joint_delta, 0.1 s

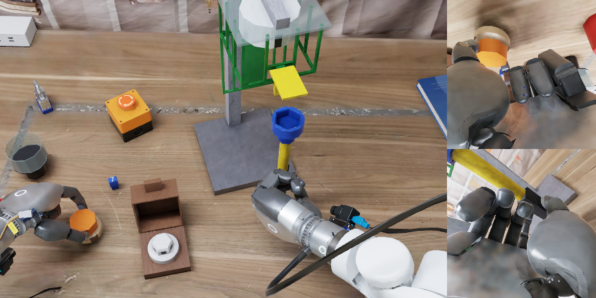R joints -20 -64 -79 -121 -134 2 14, 525 -61 110, 98 -7 -20, -8 -100 -4, 19, tips -45 -146 237, -46 -176 237, -11 -127 172, 11 -127 167, 23 -134 139. L joints 79 27 -13 -111 44 -6 -29, 450 304 45, 6 -26 -96, 95 32 -2, 43, tips -76 139 221, -76 196 222, -32 148 127, -13 150 125, 2 166 111. Camera -5 -6 892, 60 6 -80, 7 -100 -2

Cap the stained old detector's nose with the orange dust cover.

R500500500500500500500481t500500500i500501500m500500500r500500500 L500499500500501500500485t500500500i500500500m500500500
